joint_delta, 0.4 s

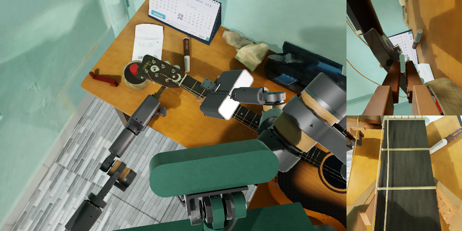R joints 54 132 68 95 135 46 -133, 474 -89 106, 40 46 -80, 75 -66 -1, 43. L joints -121 -98 133 -91 26 6 89, 513 35 76, 75 -66 -11, 8 25 -96, 6. Camera 127 55 1089, 28 -4 -96, -15 -99 0

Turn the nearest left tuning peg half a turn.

R500501501500500500499497 L514472479467282538291494
